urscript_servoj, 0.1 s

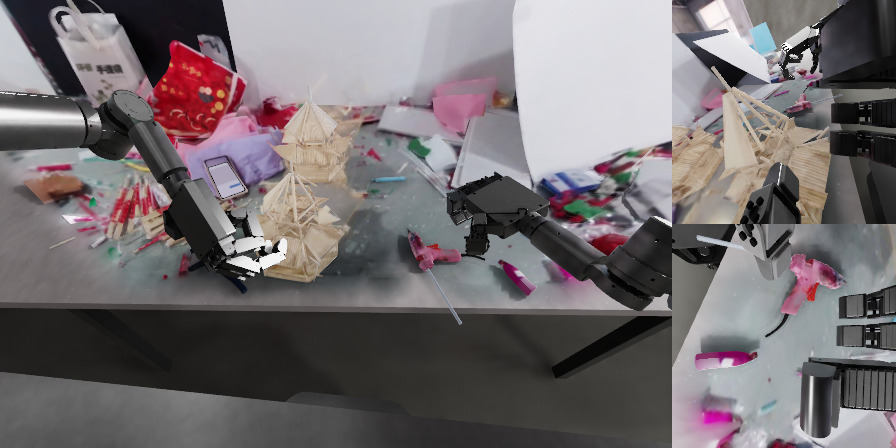R joints -68 58 -147 113 154 38 50, 518 -241 135, 1 0 -100, -100 5 -1, 64, tips -59 -55 143, -77 -129 142, -52 -146 140, -6 -90 64. L joints -166 -67 -154 -44 26 -92 17, 423 194 205, 71 -41 -57, -58 -80 -15, 48, tips -57 81 129, -64 134 124, -42 161 129, -11 105 33. Torso joints 0. Base. Head 5 50. Camera 61 6 679, 64 7 -77, 9 -100 -1
servoj([-1.1901, 1.0043, -2.5624, 1.9686, 2.6848, 0.6575, 0.8748]) # right
rq_move(124) # right
set_thumb([-0.059, -0.055, 0.143]) # right
set_index([-0.077, -0.129, 0.142]) # right
set_middle([-0.052, -0.146, 0.140]) # right
set_ring([-0.006, -0.090, 0.064]) # right
servoj([-2.8914, -1.1707, -2.6834, -0.7649, 0.4509, -1.6073, 0.3001]) # left
rq_move(160) # left
set_thumb([-0.057, 0.081, 0.129]) # left
set_index([-0.064, 0.134, 0.124]) # left
set_middle([-0.042, 0.161, 0.129]) # left
set_ring([-0.011, 0.105, 0.033]) # left
set_torso([0.000])
set_base([0.000, 0.000, 0.0000])
set_head([0.0880, 0.8729])

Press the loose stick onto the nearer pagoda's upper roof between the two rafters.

rq_move(119) # right
set_thumb([-0.059, -0.056, 0.143]) # right
set_index([-0.076, -0.128, 0.142]) # right
servoj([-2.8915, -1.1599, -2.6926, -0.7777, 0.4607, -1.6047, 0.2961]) # left
rq_move(153) # left
set_thumb([-0.057, 0.082, 0.129]) # left
set_index([-0.064, 0.133, 0.124]) # left
set_middle([-0.042, 0.160, 0.129]) # left
set_ring([-0.011, 0.105, 0.032]) # left
set_base([0.000, 0.000, 0.0002])
set_head([0.0867, 0.8711])
